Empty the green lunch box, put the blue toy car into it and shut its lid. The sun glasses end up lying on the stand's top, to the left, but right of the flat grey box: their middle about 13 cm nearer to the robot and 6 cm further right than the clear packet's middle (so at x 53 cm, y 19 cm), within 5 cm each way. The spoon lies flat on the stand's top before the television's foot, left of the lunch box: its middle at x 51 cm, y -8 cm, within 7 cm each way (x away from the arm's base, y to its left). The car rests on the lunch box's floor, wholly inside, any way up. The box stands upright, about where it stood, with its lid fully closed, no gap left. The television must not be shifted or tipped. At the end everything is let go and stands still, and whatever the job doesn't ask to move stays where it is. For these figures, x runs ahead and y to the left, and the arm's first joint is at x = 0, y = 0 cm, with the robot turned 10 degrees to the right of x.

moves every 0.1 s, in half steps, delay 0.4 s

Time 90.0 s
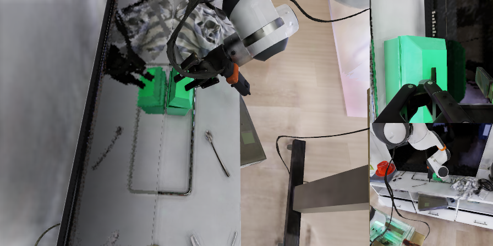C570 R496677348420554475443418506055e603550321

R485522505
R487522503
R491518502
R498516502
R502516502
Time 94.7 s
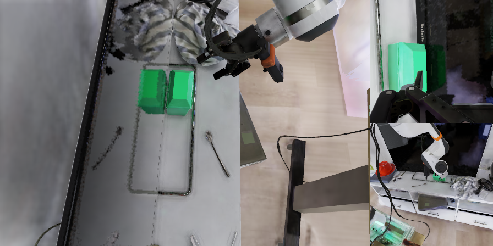C570 R512657347420554475443418505087e616530312

hold
hold
hold
hold
hold
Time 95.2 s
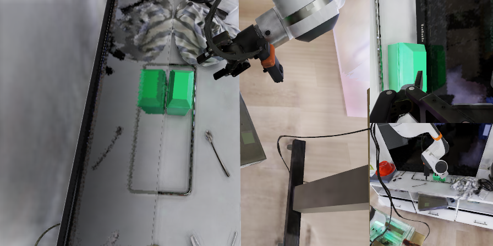C570 R512657347420554475443418505087e616530312

done
